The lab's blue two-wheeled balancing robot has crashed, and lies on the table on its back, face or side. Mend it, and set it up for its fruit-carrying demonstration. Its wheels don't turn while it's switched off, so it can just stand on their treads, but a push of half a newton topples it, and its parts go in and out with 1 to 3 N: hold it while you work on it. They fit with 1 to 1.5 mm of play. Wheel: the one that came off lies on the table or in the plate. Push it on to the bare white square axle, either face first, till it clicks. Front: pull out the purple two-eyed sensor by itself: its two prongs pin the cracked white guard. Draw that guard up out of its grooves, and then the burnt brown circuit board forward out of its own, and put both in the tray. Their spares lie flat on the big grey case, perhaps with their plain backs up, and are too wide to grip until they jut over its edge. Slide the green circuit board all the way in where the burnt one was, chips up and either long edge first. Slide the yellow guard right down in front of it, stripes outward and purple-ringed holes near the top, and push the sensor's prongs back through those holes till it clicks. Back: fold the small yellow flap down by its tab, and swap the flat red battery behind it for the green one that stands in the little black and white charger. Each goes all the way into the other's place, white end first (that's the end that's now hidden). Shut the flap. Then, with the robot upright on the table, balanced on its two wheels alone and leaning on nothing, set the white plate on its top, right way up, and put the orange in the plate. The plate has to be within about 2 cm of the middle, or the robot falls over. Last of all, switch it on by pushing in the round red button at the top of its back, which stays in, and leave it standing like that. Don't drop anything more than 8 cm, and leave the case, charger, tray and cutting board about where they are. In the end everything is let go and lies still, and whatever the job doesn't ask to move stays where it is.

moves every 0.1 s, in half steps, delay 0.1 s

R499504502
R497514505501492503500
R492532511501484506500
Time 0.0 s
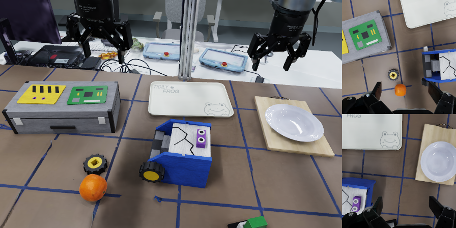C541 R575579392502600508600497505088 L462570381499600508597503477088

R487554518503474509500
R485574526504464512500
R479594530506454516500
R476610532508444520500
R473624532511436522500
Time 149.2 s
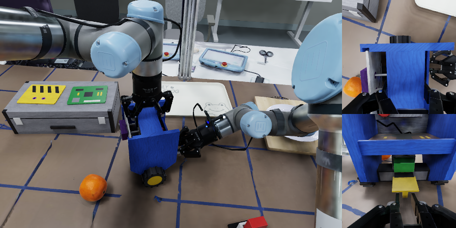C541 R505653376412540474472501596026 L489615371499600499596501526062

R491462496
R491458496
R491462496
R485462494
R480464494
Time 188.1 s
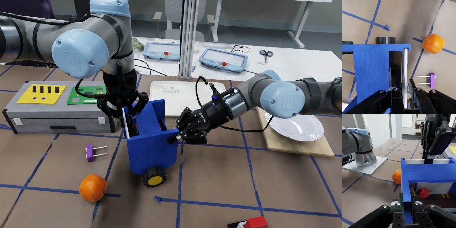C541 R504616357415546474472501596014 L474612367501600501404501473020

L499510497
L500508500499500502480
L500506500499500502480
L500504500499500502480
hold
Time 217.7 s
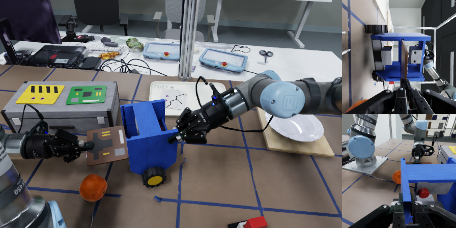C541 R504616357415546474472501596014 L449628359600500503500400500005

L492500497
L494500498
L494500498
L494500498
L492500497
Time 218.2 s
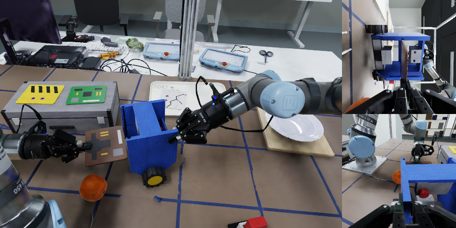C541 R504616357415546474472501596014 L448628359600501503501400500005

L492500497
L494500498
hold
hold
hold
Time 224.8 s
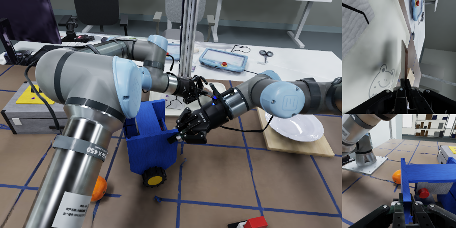C541 R504616357415546474472501596014 L546640450582544537534411530005

L496530502499502502495
L497530501
L497528501
L499518502499500502531
L499512502500500500531
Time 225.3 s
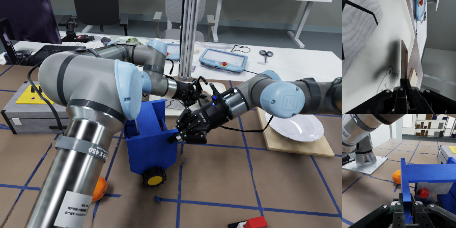C541 R504616357415546474472501596014 L545645450582544536535411530005

L499506502500500500531
L499502502500500500531
L499502502500500500517
hold
hold
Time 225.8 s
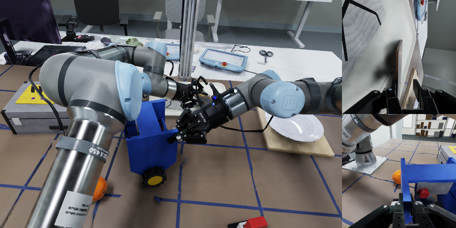C541 R504616357415546474472501596014 L545646450582544536535411530036

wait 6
L494498498
L491496496
L486496493
L486492493
L485488494
L485490494
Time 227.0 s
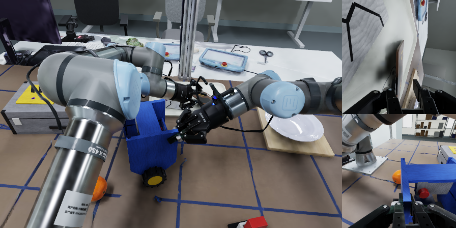C541 R504616357415546474472501596014 L544646449582544536535411531036

L486490495
L487490494
L489490495
L489490495
L491492496
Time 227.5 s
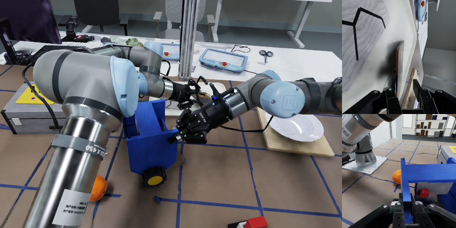C541 R504616357415546474472501596014 L542646449582544536535411531036

L492492497
L492492497
L492492497
L492492497
L492492497
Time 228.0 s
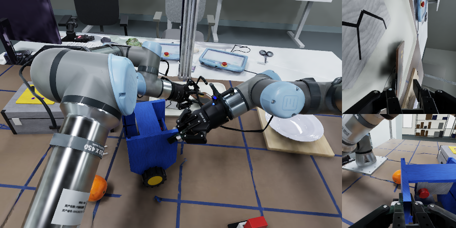C541 R504616357415546474472501596014 L541645448582544536535411531036

L492492497
L493492495
L493492495
L493492495
L492492497
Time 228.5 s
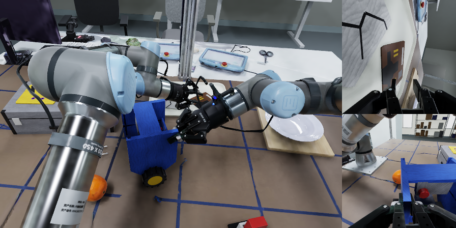C541 R504616357415546474472501596014 L540645447582544536535411530036

L494494498
L496494499
L498494499
L498494499
L500494500
L500496500
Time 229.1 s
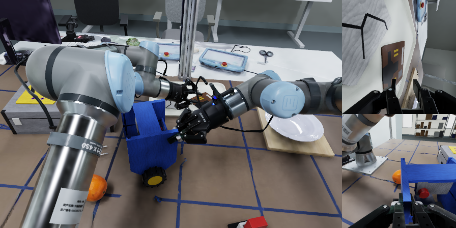C541 R504616357415546474472501596014 L539644447582544536535411530036

hold
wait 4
L503496502501502498500
L516480509509508494500
L532456517518518488500
L549430524533530481500
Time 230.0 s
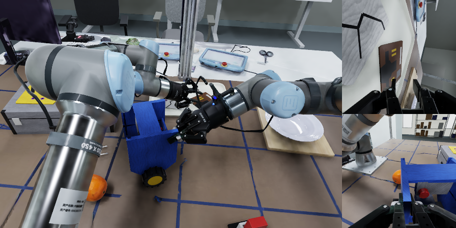C541 R504616357415546474472501596014 L539642447583543536534410529036

L562404526545542473500
L570378519560554466500
L570360505572566463500
L560352481583574461500
L545354453593582460500
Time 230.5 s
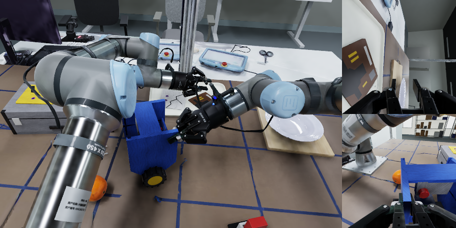C541 R504616357415546474472501596014 L549626451595523523524403498036

L523366426601586460500
L498386398607590462500
L472414379607590465500
L450444365607590469500
L431474362603586471500
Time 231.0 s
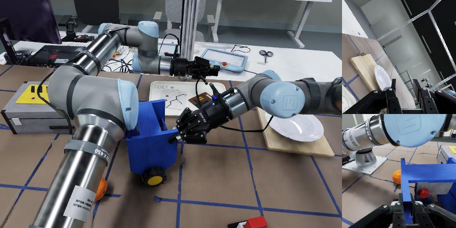C541 R504616357415546474472501596014 L552606439599500484491417445036

L417500367595582476500
L411520380587574480500
L414530396574564485500
L423530418561552489500
L442526440545538492500
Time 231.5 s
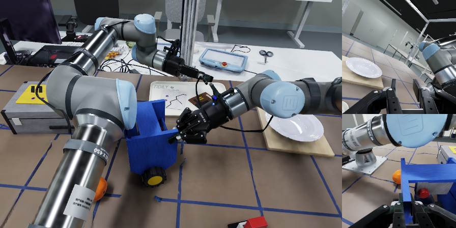C541 R504616357415546474472501596014 L541605420584506446455453424036

L460518463528524495500
L476512478517514497500
L488506489508508498500
L493502495
L497500498
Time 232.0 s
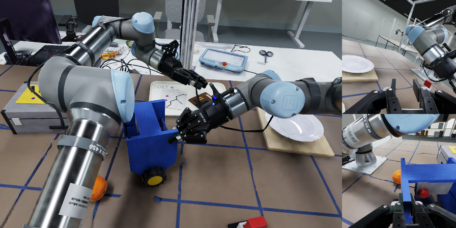C541 R504616357415546474472501596014 L535608414577512437443466425036

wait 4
L500504500
hold
hold
L494508498503502499500
L475522490510510500500
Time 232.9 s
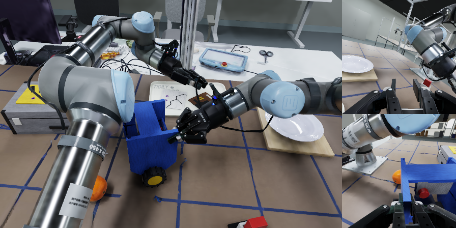C541 R504616357415546474472501596014 L535608414576513436443467425036

L449544479523520499500
L414570467538534497500
L379596457553548498500
L347622454563560500500
L318644457569568502500
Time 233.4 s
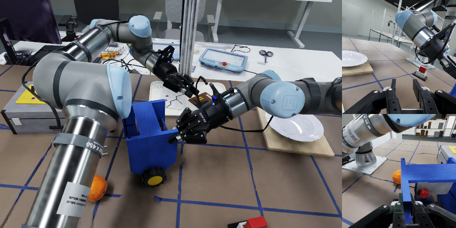C541 R504616357415546474472501596014 L523618410565523428431479431036

L298658464574572505500
L287660476574574510500
L289652488570572512500
L304636498560564515500
L331610505550554515500
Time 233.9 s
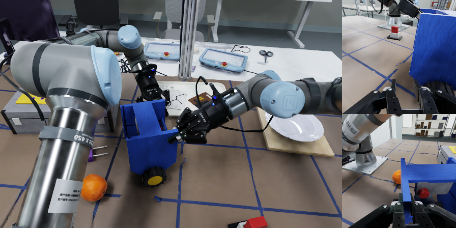C541 R504616357415546474472501596014 L496640405539550423411497454036

L371578507537540513500
L415548507525526510500
L451524505515516506500
L473508503508508503500
L488500504504504501500
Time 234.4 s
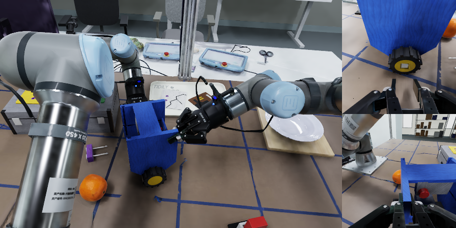C541 R504616357415546474472501596014 L478652406520566427404498472036

L493496503
L498496503
L499494502
L500496500
hold
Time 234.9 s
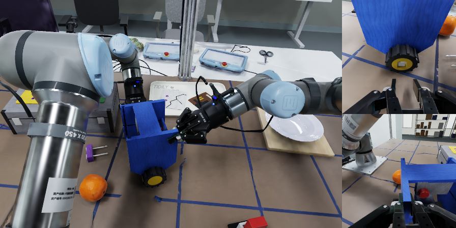C541 R504616357415546474472501596014 L477652406519567428404498473036

hold
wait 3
L505502493
L506504487501498498500
L509504484502498497500
L509504484
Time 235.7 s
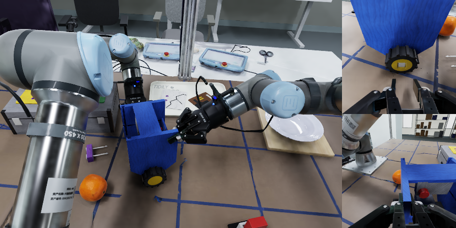C541 R504616357415546474472501596014 L477652405519567428404499473036

L510504482501500496500
L510504482501500496500
L509504484
L510504485501500496500
L509504487
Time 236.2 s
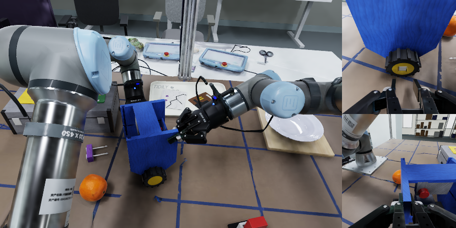C541 R504616357415546474472501596014 L478653402521567429404501472036

L508504489
L506502487502500497500
L505502489
L505502489
L504500491
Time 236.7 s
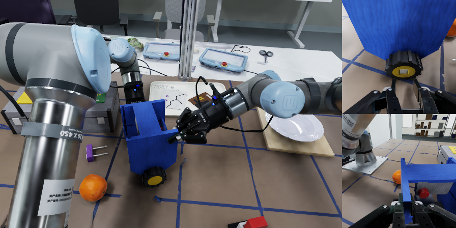C541 R504616357415546474472501596014 L479653401522567429404502472036

L506500492
L506500492
L506500492
L506500492
L503500492
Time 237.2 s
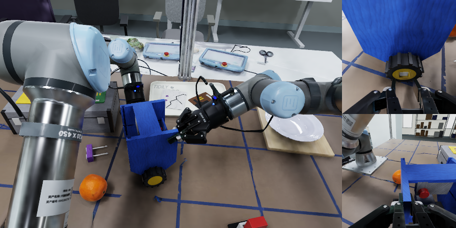C541 R504616357415546474472501596014 L480653400522567430404503472036

L503500495
L502500494
L505500493
L503500492
L503500492
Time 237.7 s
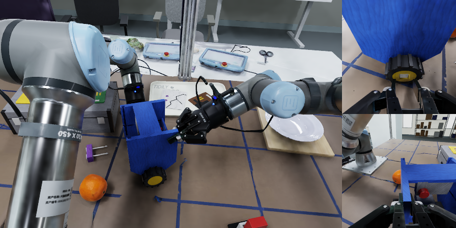C541 R504616357415546474472501596014 L480654399522567430404503472036

L505500493
L503500495
L502500497
L502500497
L502500497
